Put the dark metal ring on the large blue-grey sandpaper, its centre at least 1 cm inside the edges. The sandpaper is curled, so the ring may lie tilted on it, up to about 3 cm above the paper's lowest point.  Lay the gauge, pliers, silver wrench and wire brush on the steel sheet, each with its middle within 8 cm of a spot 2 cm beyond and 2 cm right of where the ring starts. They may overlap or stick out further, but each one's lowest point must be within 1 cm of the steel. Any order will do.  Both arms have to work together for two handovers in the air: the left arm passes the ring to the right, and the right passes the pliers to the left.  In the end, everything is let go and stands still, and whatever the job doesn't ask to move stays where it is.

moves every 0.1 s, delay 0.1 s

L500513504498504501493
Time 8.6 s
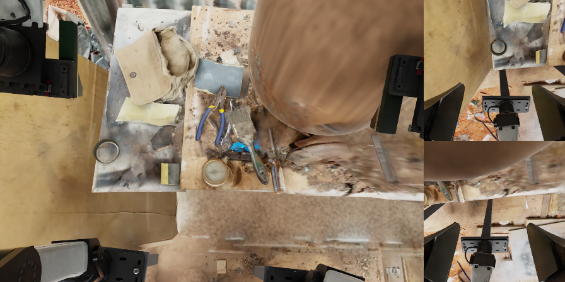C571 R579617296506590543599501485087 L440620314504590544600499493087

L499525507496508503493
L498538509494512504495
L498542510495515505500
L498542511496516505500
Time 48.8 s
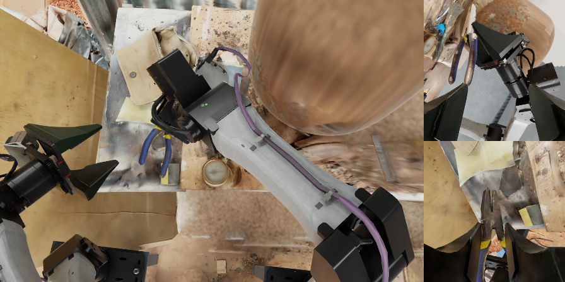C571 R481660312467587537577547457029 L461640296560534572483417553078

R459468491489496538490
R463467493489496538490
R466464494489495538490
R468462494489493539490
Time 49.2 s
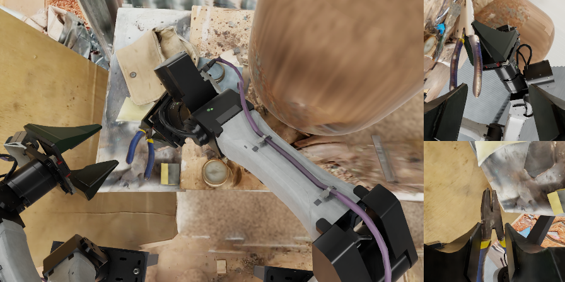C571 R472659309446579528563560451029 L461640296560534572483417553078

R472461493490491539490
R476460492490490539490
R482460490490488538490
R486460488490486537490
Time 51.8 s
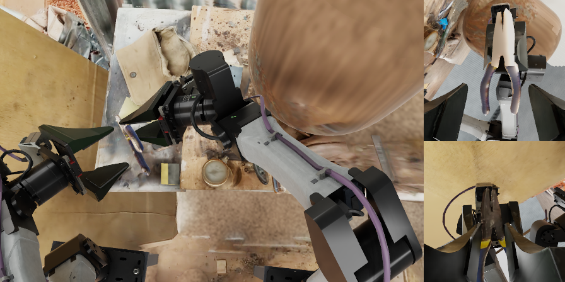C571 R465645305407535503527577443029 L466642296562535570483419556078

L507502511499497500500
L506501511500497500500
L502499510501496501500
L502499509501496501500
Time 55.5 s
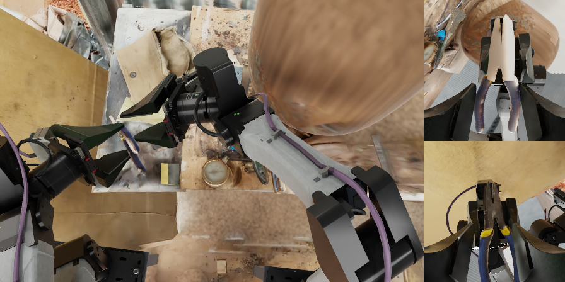C571 R467645307407536504527578443049 L467646301557537573482418555056

R538503475504499491500 L501509492502510515490
R537498463505498490500 L502510493502510515490
R535498459506498489500 L501511495502508516490
R535503458506499487500 L500514497501508516490
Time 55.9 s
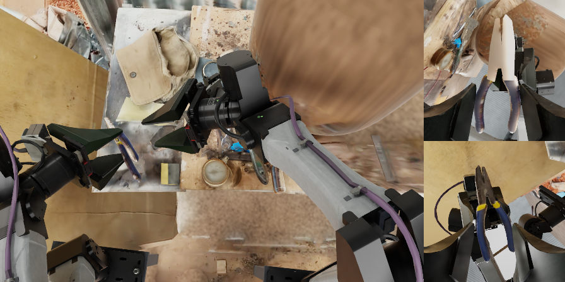C571 R479643300409542505533579449049 L465650300556543570500415552056

R527509469503501488500 L499511498500505513490
R529511471503502487500 L498511499499505513490
R532512470503502485500 L497510499500506514490
R538511464504503483500 L497512499500507516490
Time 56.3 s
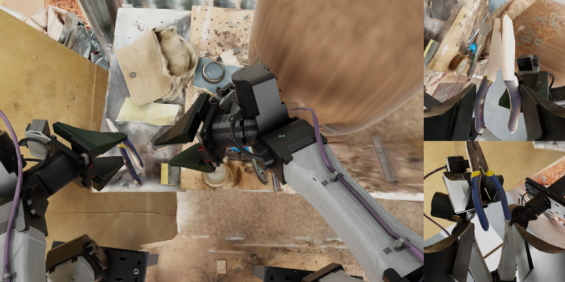C571 R486643290413549507541579454049 L465654299555549568515414549056

R531509472504502486500 L497509499499505512490
R535509475504502484500 L497510498499506513490
R540512477504502482500 L496511498499506515490
R546510476504503480500 L496512499500507516490
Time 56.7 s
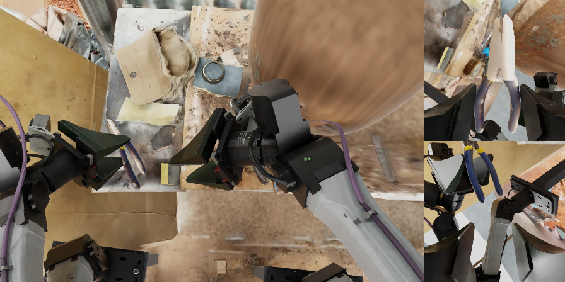C571 R494641283419558511549577459049 L464658299552554566528416547056

R549503477507502479500 L495514498500508518490
R551499479508501478500 L493515498499509518490
R547498483507501479500 L493513498499509518490
R549498485507500478500 L492512498500509518490
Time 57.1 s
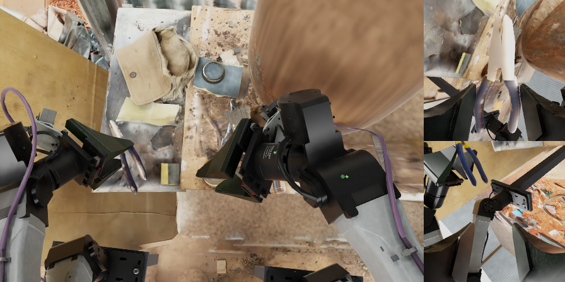C571 R505639279428567518559573464049 L463662299549561562543421544056

R551499485507500477500 L492513497500510519490
R548499487506500479500 L492512497499509517490
R549497487507499479500 L492513496499510517490
R550495488507499478500 L491512496499511518490
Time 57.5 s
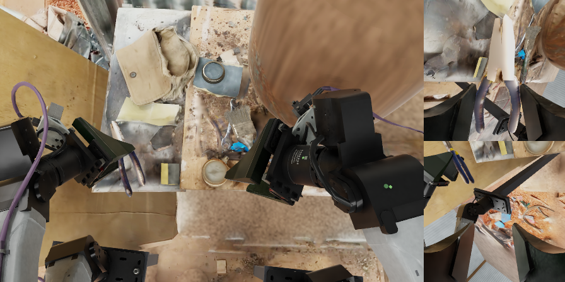C571 R519636278442577526571564470049 L461667299544568559560429536056

R547495489506499479500 L491511496499510517490
R548494490507499479500 L490511496498511518490
R550494490507499478500 L489511496498511518490
R547494491506499479500 L490510496498510517490
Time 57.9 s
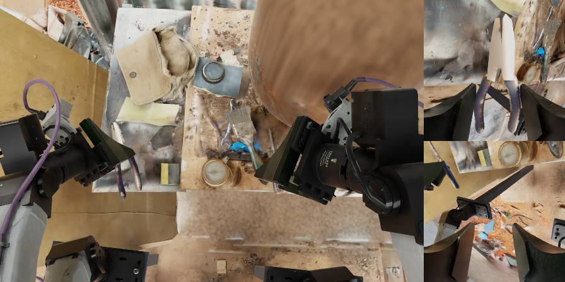C571 R531633279454582534579555475049 L459670299541573556573437529056

R547493492506498479500 L489510496498511517490
R548492494506498478500 L488510496498512518490
R546493495505499479500 L488509496498511517490
R546493496505498479500 L487508495498511518490
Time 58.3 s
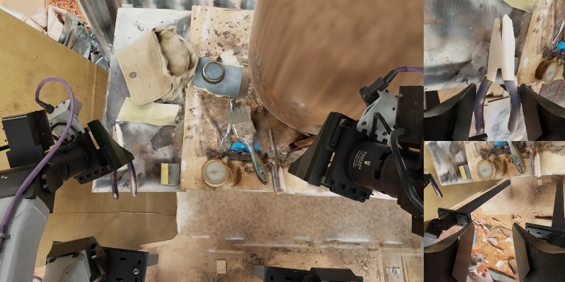C571 R546627281470584544589542480049 L456674299535578552585450518056

R547493497504499479500 L487508495497512518490
R545494498504499480500 L487508496497512517490
R545492499504499479500 L486508496497512518490
R546491500505498479500 L485508495497512518490
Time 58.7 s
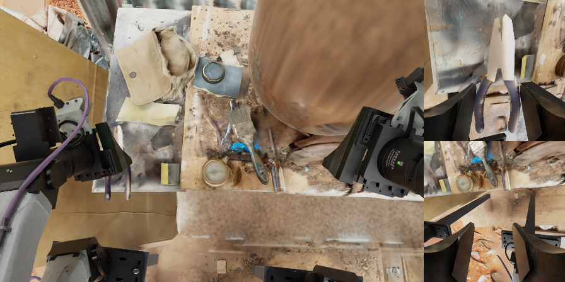C571 R557624283483584551594530482049 L454676298531582549592461508056

R544491500504499480500 L486506496497512518490
R545490501505499480500 L485506496496512518490
R546488504506499479500 L484507496496513518490
R545487505507499480500 L484507496496512517490
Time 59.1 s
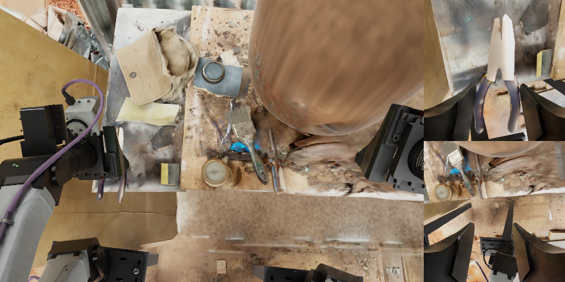C571 R569620284495583556597516484049 L452678298525585546596473496056

R532490505506499484500 L483512497496514519490
R520493504504499488500 L482516499496517522490
R512496503502499492500 L484521501497514519490
R510497502501501494500 L485521503498509515490
